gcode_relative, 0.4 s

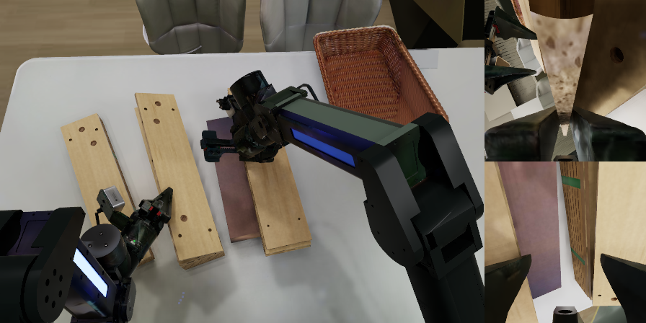R 470 -17 123, 15 45 -88, 1 89 46, 75. L 417 111 127, 77 -53 -36, -7 49 -87, 8. Camera 173 13 800, 38 -8 -92, -21 -98 0

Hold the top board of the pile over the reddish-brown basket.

T1 G91 G1 X0.8 Y0.5 Z-1.0 A0.4 B-0.1 C0.2 S76.4
T2 G91 G1 X0.0 Y-0.1 Z-7.0 A0.0 B0.0 C0.0 S0.0
